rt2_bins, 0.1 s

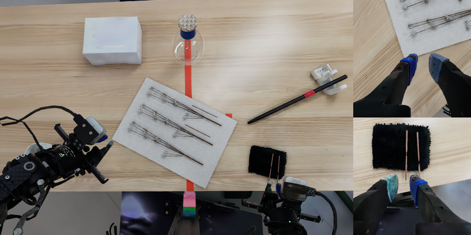R 102 -212 53, 60 -13 -79, -22 -98 0, 13. L 212 194 119, 39 -41 -82, -72 -69 0, 15. Camera 146 -4 701, 20 5 -98, -1 -100 -6

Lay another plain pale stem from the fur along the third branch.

0 129 127 124 128 128 128 220 128 128 128 128 128 128 214
